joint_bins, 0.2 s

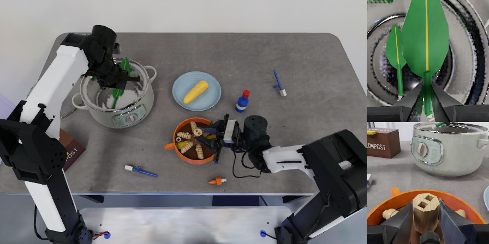R joints 22 100 28 54 -49 -15, 299 -48 95, 30 92 -23, 95 -31 -1, 27. L joints -12 115 112 -67 0 -2, 452 207 155, 29 -8 -95, -19 -98 2, 8. Camera -3 3 739, 47 0 -88, -2 -100 0

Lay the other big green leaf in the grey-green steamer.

128 128 128 128 128 128 0 131 131 118 135 125 126 0
